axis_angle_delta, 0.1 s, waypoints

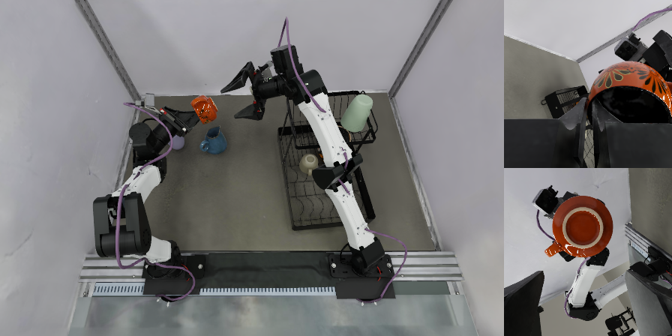R 400 96 347, 12 91 -39, -27 -34 -90, 84. L 414 209 286, 80 -59 12, -39 -36 85, 4. Camera -154 20 962, 48 3 -88, 0 -100 -3

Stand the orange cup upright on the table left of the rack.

right position: -0.6 -0.5 -0.3; rotation: -0.45 0.85 0.28 2.3; gripper: 8.5
left position: -0.4 -0.2 -0.2; rotation: 0.45 -0.31 -0.84 2.4; gripper: 0.0
